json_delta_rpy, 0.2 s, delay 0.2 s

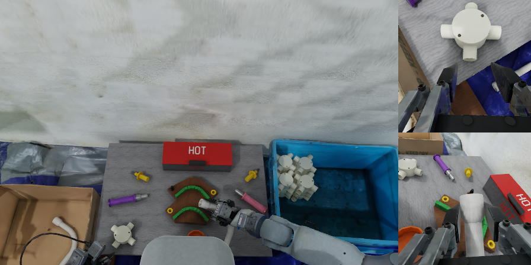R 360 -53 362, 46 72 -51, 89 -34 31, 31. L 219 305 227, 49 -30 -82, -52 -85 0, 44. Camera -16 -6 1555, 49 -2 -87, 0 -100 2

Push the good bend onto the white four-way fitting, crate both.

{"right": {"grip": 0.00}, "left": {"position": {"x": 9.0, "y": -4.8, "z": -15.5}, "rotation": {"roll": -0.1, "pitch": 0.0, "yaw": -0.3}}}
